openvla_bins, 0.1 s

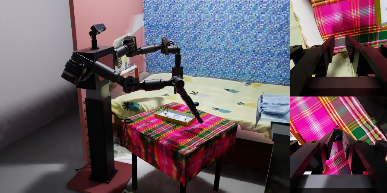R 383 165 1827, 53 75 40, 21 34 -92, 20. L 268 -38 2190, 1 94 34, -82 20 -54, 24. Camera 847, 0 -94 -34

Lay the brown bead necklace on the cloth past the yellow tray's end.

128 128 128 128 128 128 45 128 128 128 128 128 128 74
